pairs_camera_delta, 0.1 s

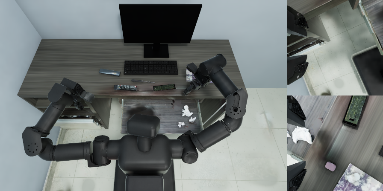R 341 -24 1147, -7 40 91, 89 -40 24, 77. L -402 59 1091, 0 48 88, -43 79 -43, 45. Camera 1159, 0 -48 -88

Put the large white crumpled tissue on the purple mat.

R: position x=-3 y=+38 z=-17 rotation rx=-1.2 ry=+3.4 rz=+3.8 grip=-1 | L: position x=+0 y=+0 z=+0 grip=+1
